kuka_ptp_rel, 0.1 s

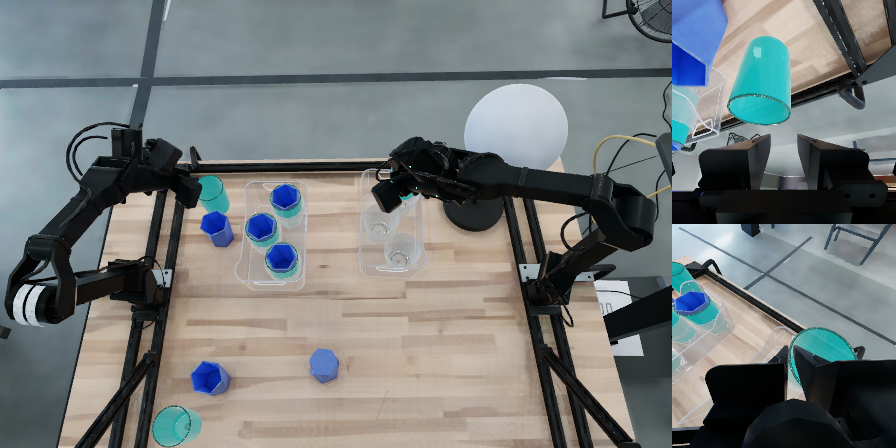R joints -24 90 71 -31 22 20, 227 -114 204, 58 40 -71, 60 -80 5, 6. L joints 84 62 37 -28 23 23, 269 367 140, 50 -45 -74, 62 79 -6, 26. Camera -285 20 1018, 43 0 -90, -1 -100 -1

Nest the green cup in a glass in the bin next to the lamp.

R: PTP_REL {A1 -0.09, A2 0.07, A3 -0.16, A4 0.12, A5 0.12, A6 0.13}
R: GRIP(0.0)
L: PTP_REL {A1 0.16, A2 0.42, A3 -0.19, A4 0.53, A5 0.08, A6 0.10}
L: GRIP(26.0)
